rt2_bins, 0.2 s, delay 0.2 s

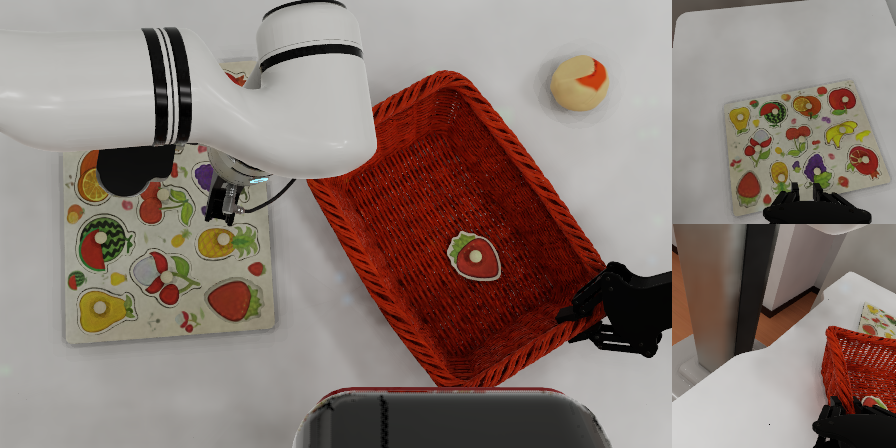R 174 -174 80, -19 72 -67, 81 51 31, 14. L 296 159 121, -1 26 -97, 99 -15 -5, 20. Camera 139 39 851, 17 2 -99, 1 -100 -2

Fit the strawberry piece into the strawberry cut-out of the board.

0 128 128 128 128 128 128 213 124 106 131 119 128 126 175
